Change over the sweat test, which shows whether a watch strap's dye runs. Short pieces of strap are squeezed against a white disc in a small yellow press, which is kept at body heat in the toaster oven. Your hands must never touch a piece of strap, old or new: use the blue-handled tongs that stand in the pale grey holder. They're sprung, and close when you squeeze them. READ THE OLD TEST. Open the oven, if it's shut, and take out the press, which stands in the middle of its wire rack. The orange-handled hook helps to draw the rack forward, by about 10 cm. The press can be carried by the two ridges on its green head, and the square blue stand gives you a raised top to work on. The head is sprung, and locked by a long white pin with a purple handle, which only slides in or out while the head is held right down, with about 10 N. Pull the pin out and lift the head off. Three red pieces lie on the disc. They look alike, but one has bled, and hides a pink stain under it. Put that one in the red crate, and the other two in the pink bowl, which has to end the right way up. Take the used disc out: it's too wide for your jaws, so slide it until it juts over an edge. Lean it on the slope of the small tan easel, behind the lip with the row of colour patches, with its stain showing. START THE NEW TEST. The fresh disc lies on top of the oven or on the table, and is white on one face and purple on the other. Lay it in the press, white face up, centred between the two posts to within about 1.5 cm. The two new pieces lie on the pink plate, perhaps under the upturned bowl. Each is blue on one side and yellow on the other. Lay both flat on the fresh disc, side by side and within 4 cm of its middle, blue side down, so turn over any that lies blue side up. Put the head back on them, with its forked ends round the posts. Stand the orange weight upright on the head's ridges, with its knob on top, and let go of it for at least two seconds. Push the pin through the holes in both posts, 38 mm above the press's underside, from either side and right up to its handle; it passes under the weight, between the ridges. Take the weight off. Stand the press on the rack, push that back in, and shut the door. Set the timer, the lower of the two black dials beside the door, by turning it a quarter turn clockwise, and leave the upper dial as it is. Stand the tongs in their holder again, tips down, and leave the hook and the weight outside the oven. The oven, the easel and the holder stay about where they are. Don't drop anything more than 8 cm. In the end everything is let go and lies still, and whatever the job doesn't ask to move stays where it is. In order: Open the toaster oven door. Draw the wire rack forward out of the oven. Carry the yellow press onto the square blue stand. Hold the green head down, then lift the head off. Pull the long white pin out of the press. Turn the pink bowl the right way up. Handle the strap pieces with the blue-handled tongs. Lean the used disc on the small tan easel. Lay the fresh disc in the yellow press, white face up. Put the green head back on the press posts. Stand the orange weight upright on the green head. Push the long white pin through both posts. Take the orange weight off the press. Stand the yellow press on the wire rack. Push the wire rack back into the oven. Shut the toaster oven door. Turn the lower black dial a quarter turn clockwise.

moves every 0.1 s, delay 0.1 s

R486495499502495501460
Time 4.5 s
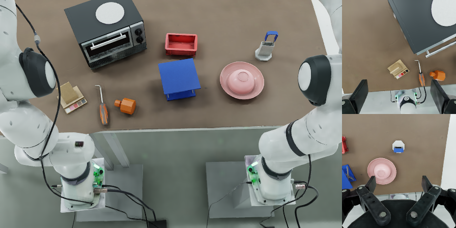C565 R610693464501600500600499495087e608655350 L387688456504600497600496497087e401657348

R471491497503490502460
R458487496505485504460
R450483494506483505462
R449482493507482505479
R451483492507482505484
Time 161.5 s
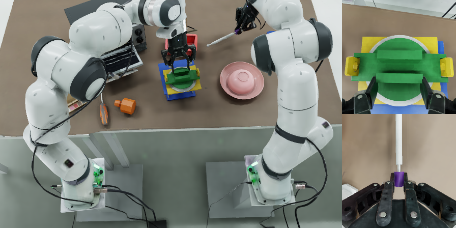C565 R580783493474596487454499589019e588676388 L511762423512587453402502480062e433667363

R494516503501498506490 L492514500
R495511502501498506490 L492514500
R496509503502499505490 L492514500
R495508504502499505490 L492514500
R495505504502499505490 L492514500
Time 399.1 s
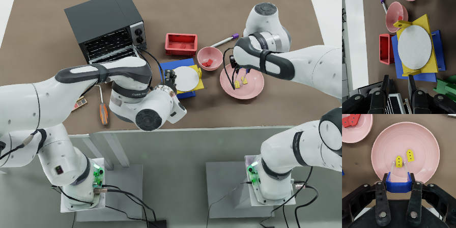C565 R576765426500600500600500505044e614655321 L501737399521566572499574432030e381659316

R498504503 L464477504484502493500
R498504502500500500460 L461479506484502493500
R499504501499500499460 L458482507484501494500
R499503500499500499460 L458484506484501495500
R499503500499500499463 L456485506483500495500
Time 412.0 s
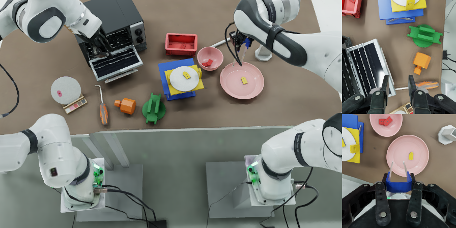C565 R570730429500600499592500539044e616656319 L445723417534594504510500401030e345680324

R529529499501505500500
R523522498501503500500
R520526498501503500500
R518529499502504500500
R519534499502505500500
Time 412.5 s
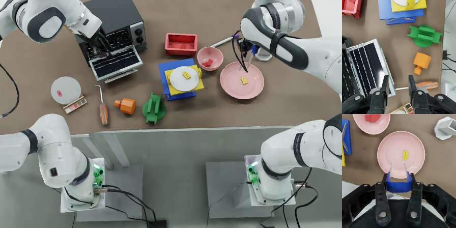C565 R578740429501600499594500534044e616656317 L445723417534594504510500401030e345680324

R516527499501504500500
R512525499501504500500
R508522500501503500500
R506521501
R506518502
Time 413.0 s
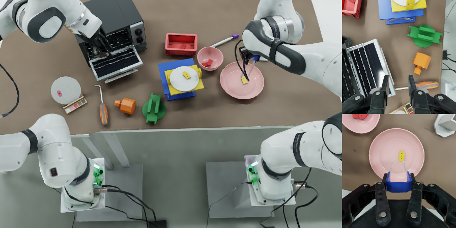C565 R582752429500600500595500531044e616656317 L445723417534594504510500401030e345680324

R505516503
R504513504
R504511505
R503510505
R503510506
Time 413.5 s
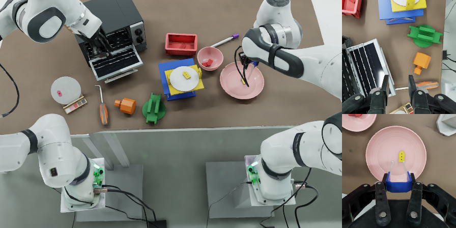C565 R583758428500600500595500531044e616656317 L445723417534594504510500401030e345680324

R503510506
R503510506
R504507507
R504504507
R504502507
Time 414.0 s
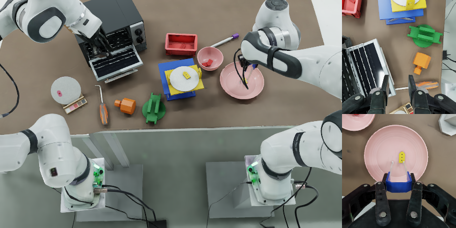C565 R583761427500600500595500531044e616656318 L445723417534594504510500401030e345680324

R503500507
R503500507
R503500506
R502499505
R500498504
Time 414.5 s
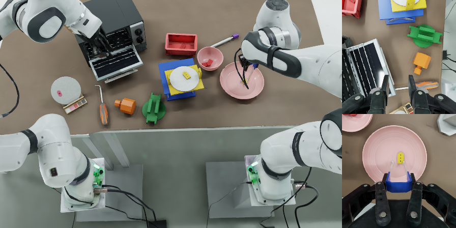C565 R584762428500600500596500530044e615656319 L445723417534594504510500401030e345680324

R499498504
R498498502
R499499500
R499499499
R500499498
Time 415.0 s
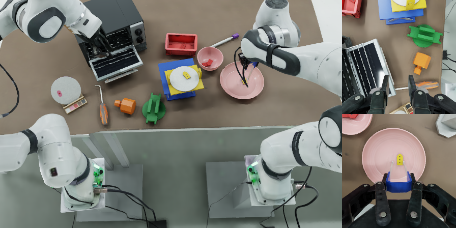C565 R584762430500600500595500530044e614655320 L445723417534594504510500401030e345680324

R500499498
R500499498
R500499498
R500499498
R500499498
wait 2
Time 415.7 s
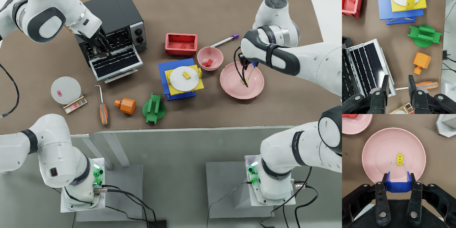C565 R584762429501600500595499530044e614655320 L445723417534594504510500401030e345680324

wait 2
R500500502
R500500504
R501500507500499501500
R501500509500498500500
R500501508
R500502507
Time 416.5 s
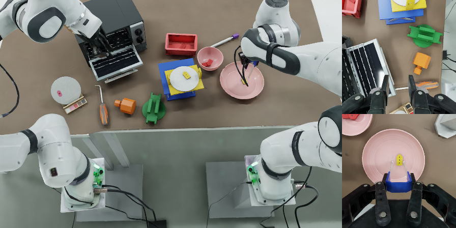C565 R584761431500600501596499530044e614655321 L445723417534594504510500401030e345680324

R501507505
R501512504
R501515504
R501518504
R501515505
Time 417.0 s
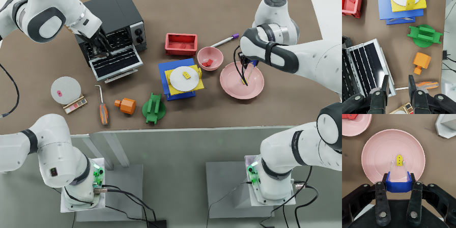C565 R584762431501600499596499530044e614655322 L445723417534594504510500401030e345680324

R501512505
R501509504
R501507503502498501500
R501506503502498501460
R501506502501498501460
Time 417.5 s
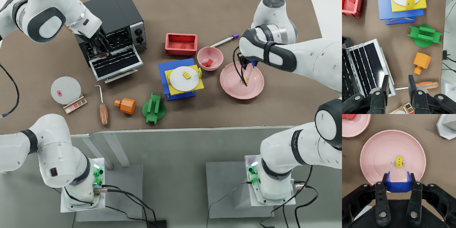C565 R583764432501600499595499531043e613655324 L445723417534594504510500401030e345680324

R501505501501499501460
R501505500500499501463
R501505500500500501463
R501505500500500501463
R501505499
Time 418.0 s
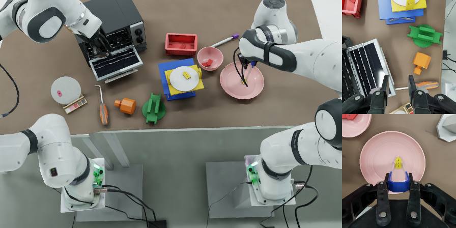C565 R584764432501600500595499532037e613655324 L445723417534594504510500401030e345680324

R501505499
R501505499
R501505499
R501494499
R501483498
R501472498
R500461498
